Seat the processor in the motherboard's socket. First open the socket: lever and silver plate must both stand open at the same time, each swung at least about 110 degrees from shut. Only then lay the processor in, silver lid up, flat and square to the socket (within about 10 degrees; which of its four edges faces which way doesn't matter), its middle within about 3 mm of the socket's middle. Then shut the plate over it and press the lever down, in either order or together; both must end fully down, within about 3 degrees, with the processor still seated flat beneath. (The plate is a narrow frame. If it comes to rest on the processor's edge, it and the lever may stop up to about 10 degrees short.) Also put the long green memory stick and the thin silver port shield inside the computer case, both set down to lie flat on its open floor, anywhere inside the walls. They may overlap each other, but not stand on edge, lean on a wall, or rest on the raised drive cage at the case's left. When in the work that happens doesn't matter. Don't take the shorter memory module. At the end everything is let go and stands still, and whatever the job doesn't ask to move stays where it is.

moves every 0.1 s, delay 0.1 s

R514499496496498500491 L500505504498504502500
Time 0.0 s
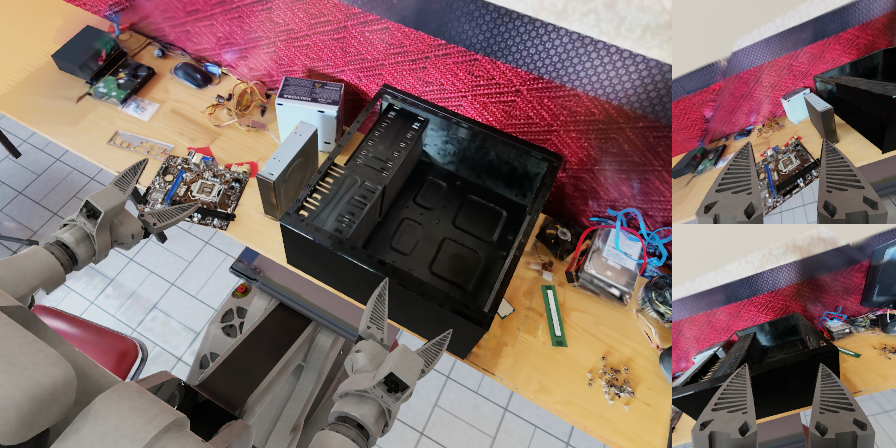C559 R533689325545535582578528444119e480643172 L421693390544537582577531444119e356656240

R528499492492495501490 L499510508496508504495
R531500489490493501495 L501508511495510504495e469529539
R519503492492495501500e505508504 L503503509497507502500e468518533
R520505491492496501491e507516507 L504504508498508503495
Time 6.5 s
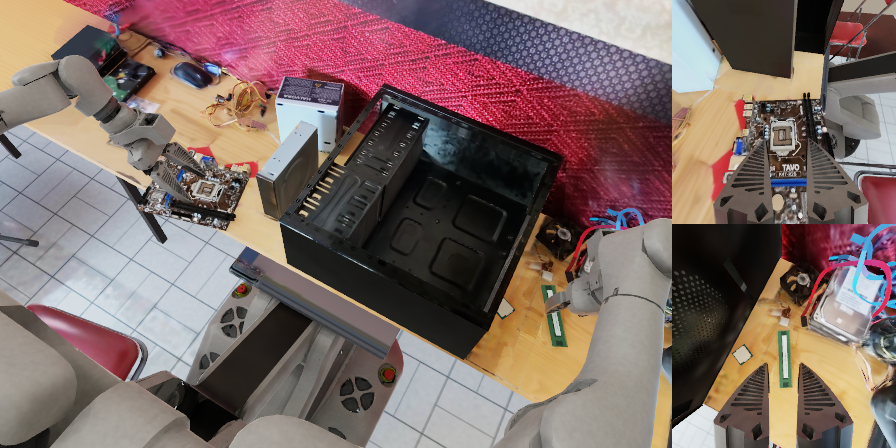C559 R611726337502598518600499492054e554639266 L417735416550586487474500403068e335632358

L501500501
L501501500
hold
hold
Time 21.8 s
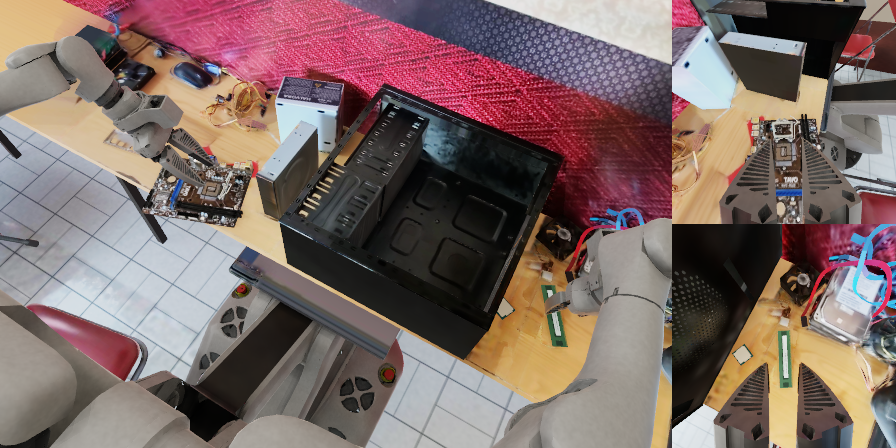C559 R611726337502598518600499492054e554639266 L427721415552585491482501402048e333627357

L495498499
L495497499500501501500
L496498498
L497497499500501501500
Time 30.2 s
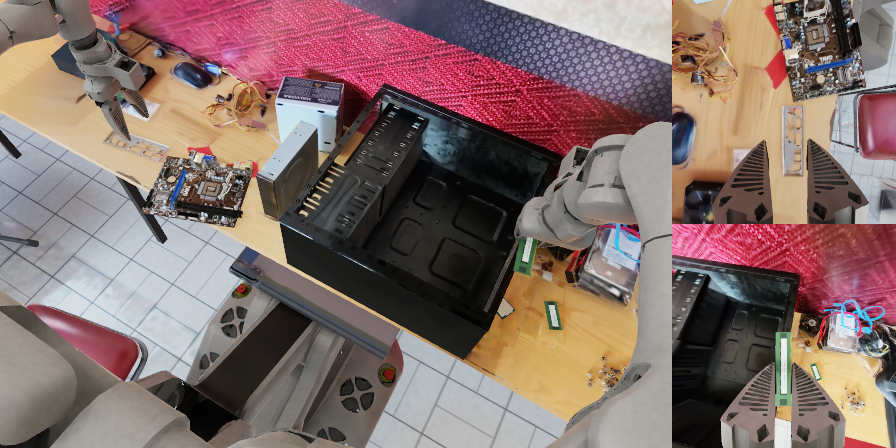C559 R586689357511595531594500466028e558611261 L377726455506600498465500406070e359610378

R476491526502504499500 L502498501e507493503
R470496527501504500500 L504493506
R480496520501503499500 L501499502
R479497519501503499500 L498502498
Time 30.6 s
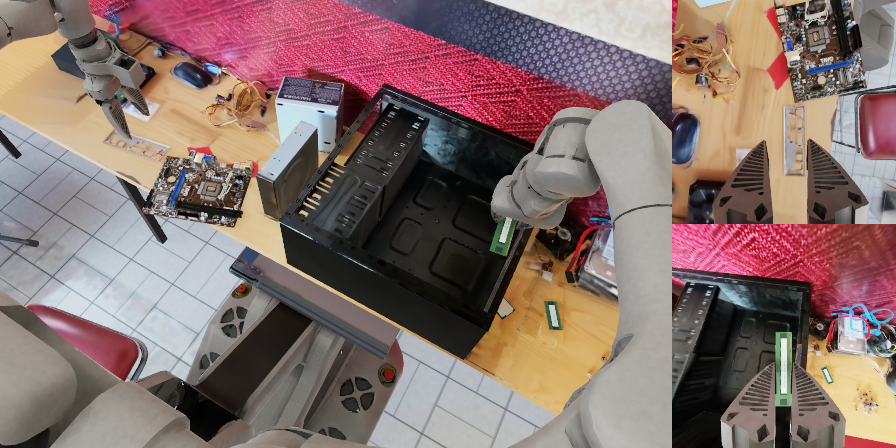C559 R577687366513594531592500461028e557608265 L378725456507600498465501406070e360608379

R474498522501504500500 L498502498
R469498526501504500500
R479498518500503500500e496486513 Le507495503
R480504518500503500500e495486515 Le508495503
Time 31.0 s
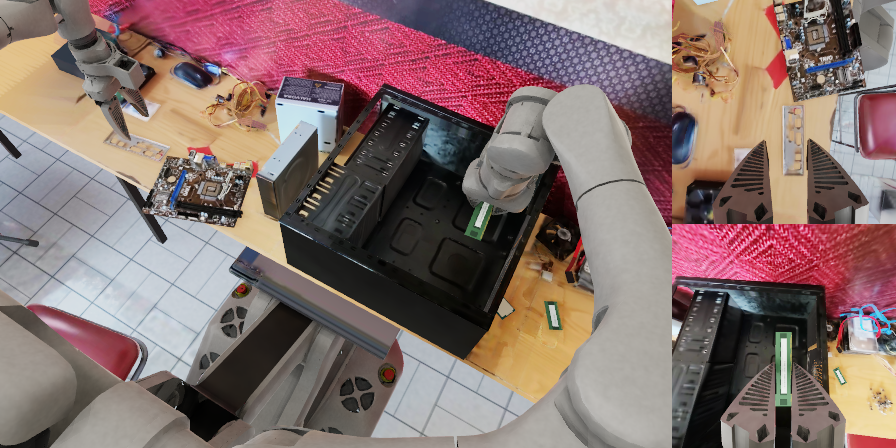C559 R568687372515594531590500456028e556606269 L377725455507600498465500406070e360608379

R478504525501504500500 L503494505
R472509526500504500500 L500500500
R481510515 L496503497
R489520510498502501500e493496517 L497502498
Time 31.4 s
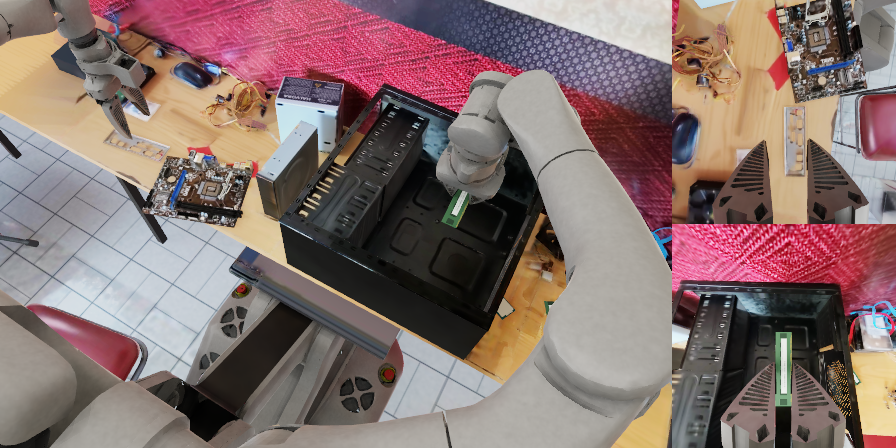C559 R559690381516594529588500452028e554603277 L378725455507600498465501406070e361607379

R492530510497502502500e492500520
R490530516498502501500 Le507496502
R492522511 Le508496503
R496527504498500502500 L503495505
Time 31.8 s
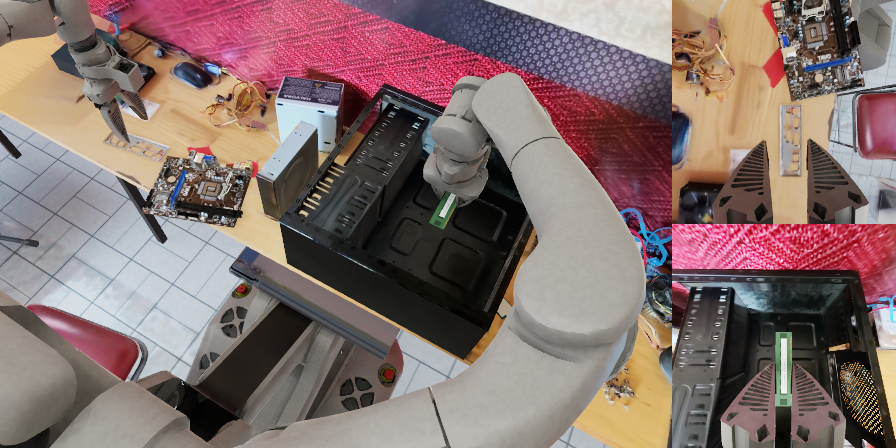C559 R556699384516595526586499450028e551603283 L377727454506600497466499406070e362606380

R500533504497500502500
R501540502496500502500 L497503498
R499529501497500501500 L497502498
R500529501497500501500
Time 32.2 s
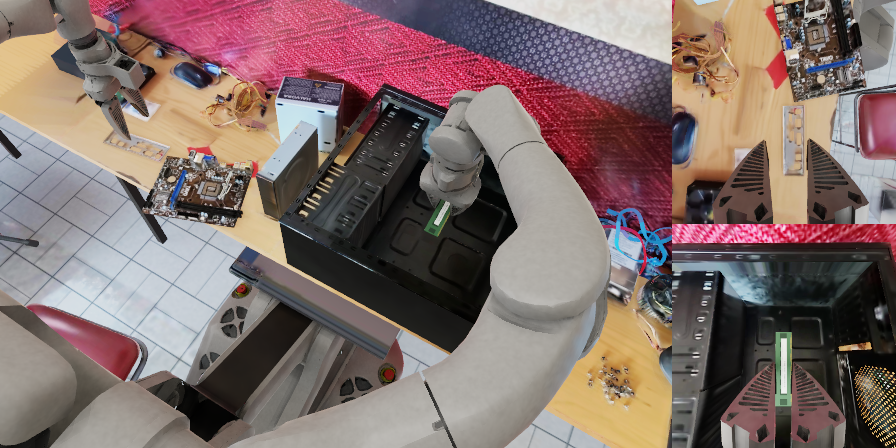C559 R556711386513596523586500449028e549610289 L377725455507600498465500406070e363605380

R501533503497500502500
R501537502497500502500 Le507497502
R500530500 Le508497502
R499524499498499501500 L503495505
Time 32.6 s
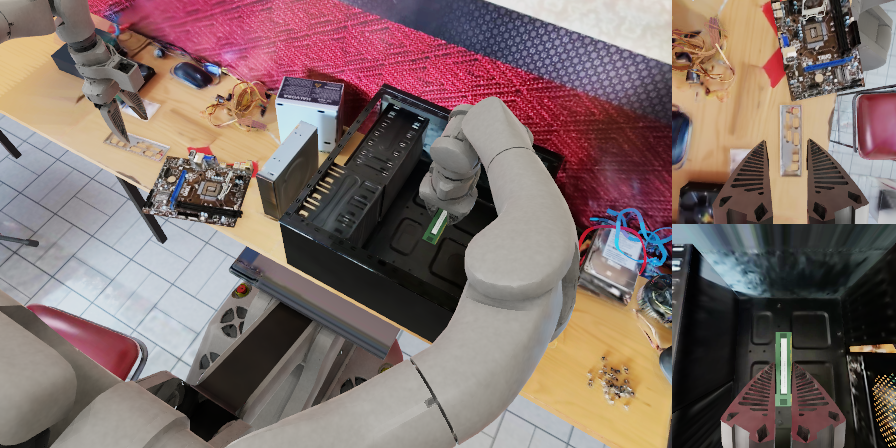C559 R557723388511597520586500449028e546616294 L377726454507600498466500406070e364605380

R499520500
R499518500 L497503497
R499515500 L498501498
R500509500
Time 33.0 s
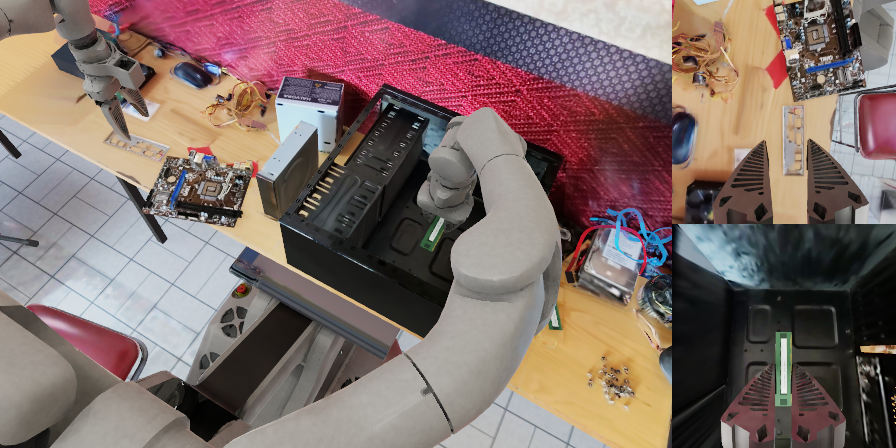C559 R556730388510598518586500450028e544620296 L377725455507600498465500406070e365604380

R500508500 Le507498502
R501508501 Le508498502
R500508501 L503496504
R500507501
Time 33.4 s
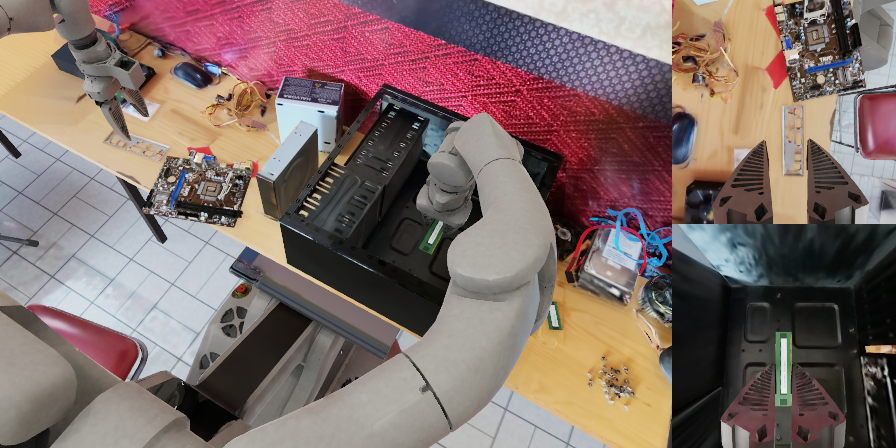C559 R556732387510598518586500450028e544622297 L378725455507600498465501406070e366603381

R500507500 L497502499
R501507500 L497502499
R500506501
R500504501
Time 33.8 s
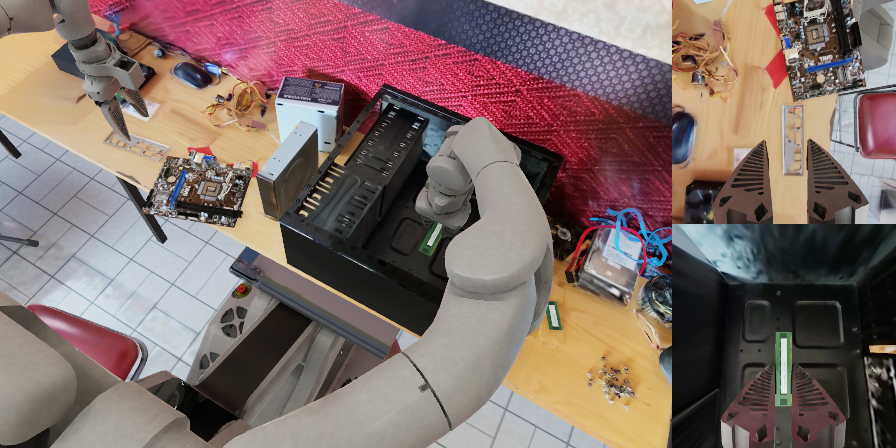C559 R556735387510598518586500450028e543623297 L377726455507600498465500406070e366603381

R500502501
hold
hold
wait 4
R501500500500500500519 L499501499
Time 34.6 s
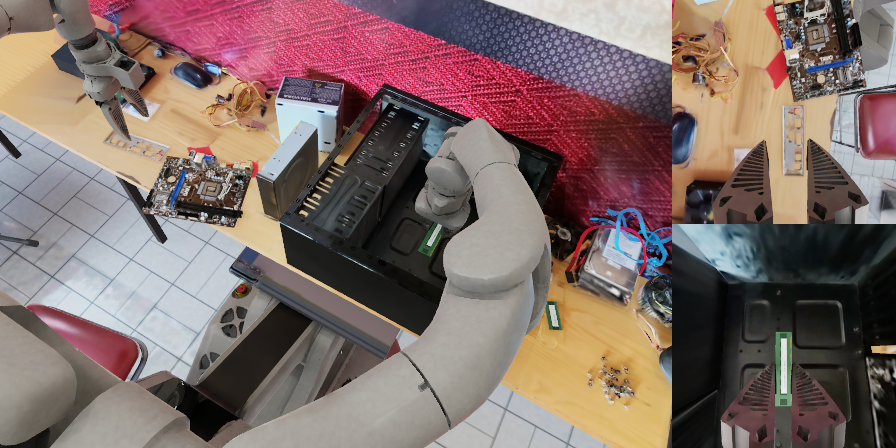C559 R556735388511598518586500450028e543623297 L377726455507600498465500406070e366603381

R501500500500500500519 L498503499
R500500499499500500512 L498505498
L497506497
L497507497
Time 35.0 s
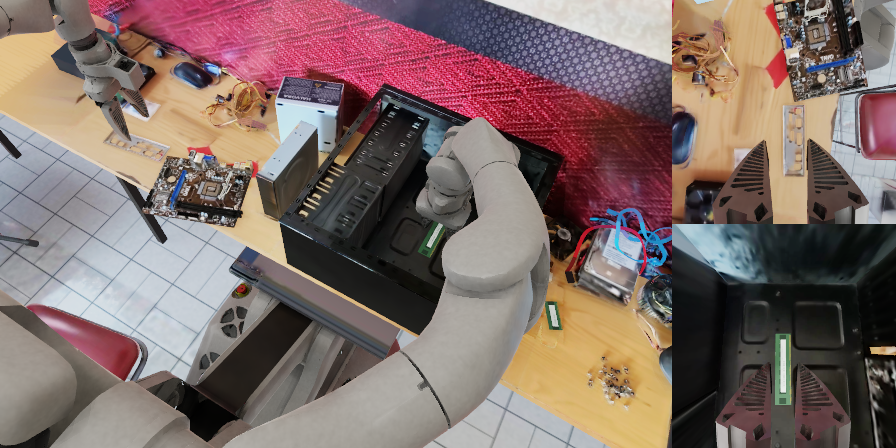C559 R557735388511598518586500450045e543623298 L377726455507600498465501406070e366603381

L497507497e505503502
L497506497e506502502
L500502501
L500503500500501500500
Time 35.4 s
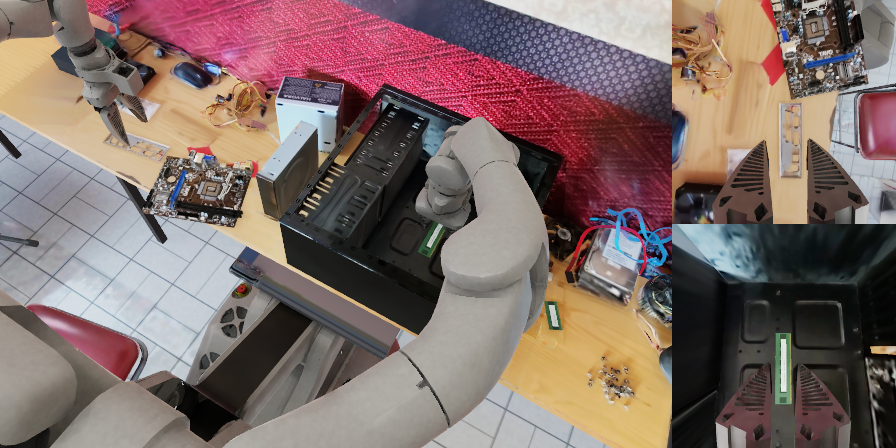C559 R557735388511598518586500450045e543623298 L376729454507600498466500406070e367604381

L498505498
L497506498
L498506498
L498505498
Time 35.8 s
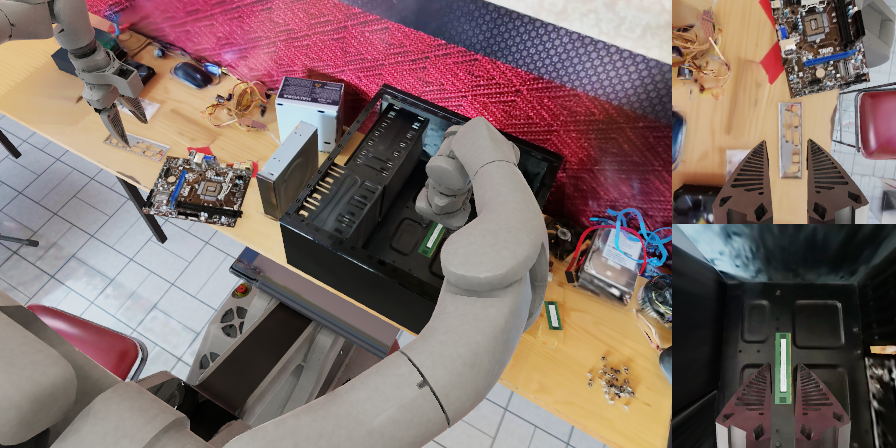C559 R557735388511598518586500450045e543623298 L375730454507600498465500406070e368605381

L499504498
L498505497500501500495
L498506497500501500495
L497506497e505503502
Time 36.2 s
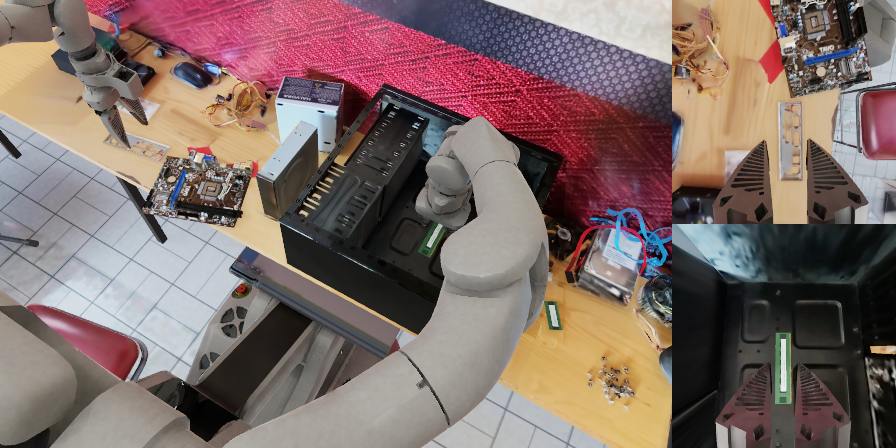C559 R557735388511598518586500450045e543623298 L375732454507600498465501407067e368606381

L496507498e506504502
L501503502
L500504499
L499506498
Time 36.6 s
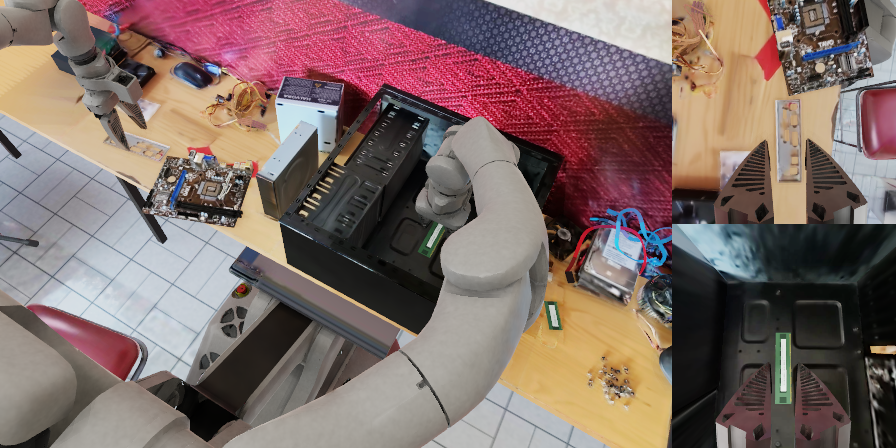C559 R557735388511598518586500450045e543623298 L374734453507600498464501407065e369606382

L498506498
L498505498
L500505499
L501505499
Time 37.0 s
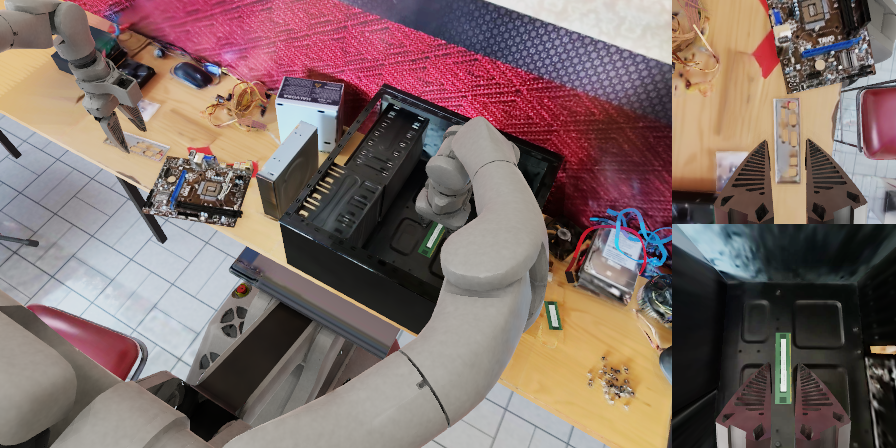C559 R557735388511598518586500450045e543623298 L373736453506600498464500407065e369607382

L501506499
L501504500
L501503500
L501503500
